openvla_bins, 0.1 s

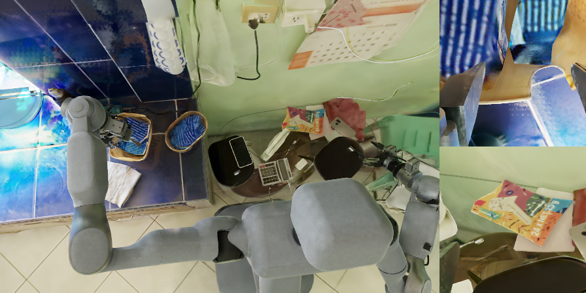R 638 2 1235, -40 -51 76, 87 -48 14, 88. L -375 -35 1043, -4 18 98, -29 94 -18, 56. Camera 1569, 0 -25 -97

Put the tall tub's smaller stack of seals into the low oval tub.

128 128 128 128 128 128 255 128 128 128 128 127 130 162
